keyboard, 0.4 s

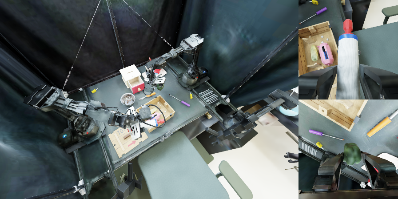R 73 683 538, 35 93 5, -84 30 45, 41. L -26 577 195, 56 82 15, 26 -1 -96, 39. Camera 837, 0 85 52, 100 0 0

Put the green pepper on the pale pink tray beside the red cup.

R> a7 w47 q5 x41 L> x39
